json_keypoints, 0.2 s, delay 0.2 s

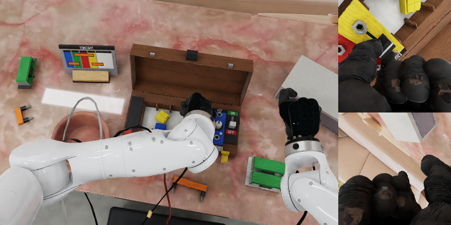R 467 -288 186, 54 3 -84, -84 -4 -55, 35, tips 8 -122 200, 5 -171 199, 8 -122 129, 21 -120 123, 31 -118 111. L 434 -43 71, -3 5 -100, 100 -2 -3, 13, tips -2 128 186, -5 158 187, -1 122 126, 9 123 120, 18 125 101. Camera 85 -24 957, 38 6 -93, 15 -99 0
{"right": {"points": [401.2, -292.4, 286.3, 489.6, -287.1, 200.7, 443.5, -289.5, 170.7], "thumb": [7.8, -121.5, 200.4], "index": [5.5, -171.1, 199.3], "middle": [8.2, -121.7, 129.4], "ring": [21.3, -120.3, 123.2], "little": [31.5, -117.7, 111.0]}, "left": {"points": [437.7, -48.0, 191.1, 450.4, -42.9, 70.7, 417.0, -42.3, 71.9], "thumb": [-1.8, 128.1, 185.6], "index": [-5.1, 158.5, 187.4], "middle": [-0.9, 122.0, 125.6], "ring": [8.8, 123.0, 119.8], "little": [17.8, 124.8, 100.5]}}

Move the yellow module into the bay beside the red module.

{"right": {"points": [401.3, -292.3, 286.3, 490.9, -287.1, 201.5, 442.3, -289.5, 169.9], "thumb": [8.0, -121.6, 200.4], "index": [5.6, -170.8, 199.2], "ring": [21.2, -120.3, 123.1]}, "left": {"points": [437.3, -47.9, 178.8, 444.7, -42.8, 58.6, 421.3, -42.4, 59.4], "thumb": [-1.4, 127.6, 185.7], "index": [-5.3, 158.9, 187.6]}}
